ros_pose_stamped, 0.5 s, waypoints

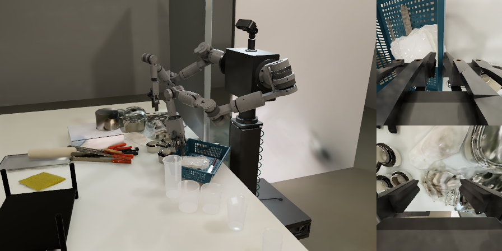R 401 -481 213, 0 0 -100, -2 -100 0, 74. L 391 47 102, -14 19 -97, 75 -62 -23, 11. Camera 934 1679 900, -32 -88 -34, -94 34 0
right_pose: {position: {x: 0.4005, y: -0.4814, z: 0.2134}, orientation: {x: 1.000, y: -0.008, z: 0.001, w: 0.002}}
right_gripper: {position: 0.0742}
left_pose: {position: {x: 0.3909, y: 0.0472, z: 0.1020}, orientation: {x: -0.901, y: -0.418, z: 0.023, w: 0.115}}
left_gripper: {position: 0.0110}

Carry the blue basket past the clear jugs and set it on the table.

right_pose: {position: {x: 0.3985, y: -0.4805, z: 0.2124}, orientation: {x: 1.000, y: -0.008, z: 0.001, w: 0.001}}
left_pose: {position: {x: 0.3925, y: 0.0440, z: 0.1169}, orientation: {x: -0.902, y: -0.414, z: 0.024, w: 0.120}}
left_gripper: {position: 0.0000}
